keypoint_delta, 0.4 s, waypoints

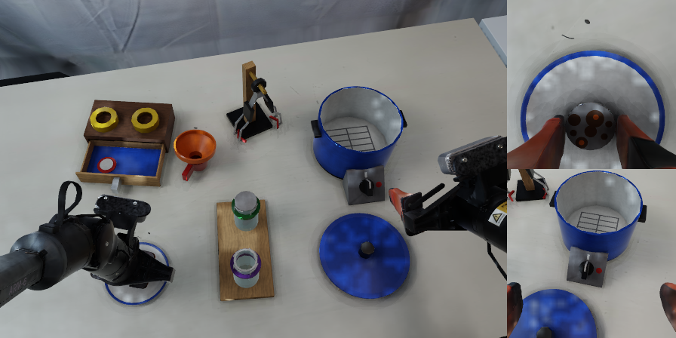R 246 547 304, -27 65 72, 94 1 34, 99. L -196 720 239, 3 99 16, 98 0 -21, 35. Camera 743, 0 86 52, 100 0 0

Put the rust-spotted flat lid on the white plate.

R500500500496500499504500502 L501506499491500504511500499
